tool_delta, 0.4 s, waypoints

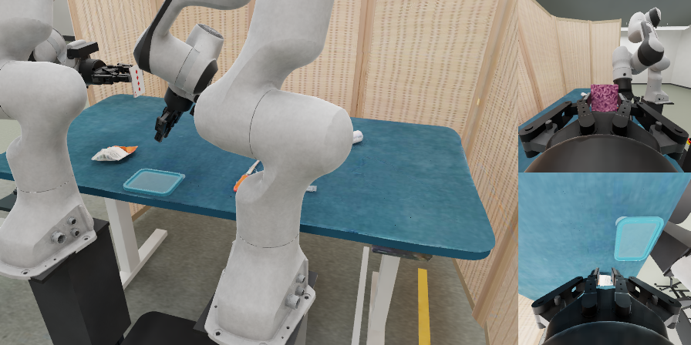R -273 464 1037, -48 87 13, -28 -1 -96, 26. L -369 331 1152, 96 0 -28, -28 2 -96, 53. Camera 576, 0 50 87, 100 0 0

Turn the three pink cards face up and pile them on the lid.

R468474476501454500551 L496501497499500497499
